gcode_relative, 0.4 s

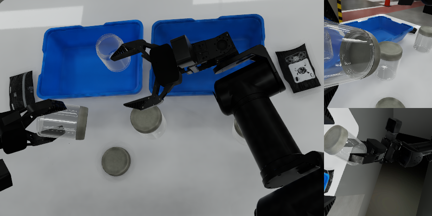R 389 31 257, -26 96 -8, 92 27 28, 100. L 343 160 175, 43 -71 -56, -45 37 -81, 84. Camera 148 -190 841, 30 17 -94, 3 -99 -16

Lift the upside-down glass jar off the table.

T2 G91 G1 X20.8 Y-31.6 Z25.7 A-28.6 B2.9 C1.9 S42.7
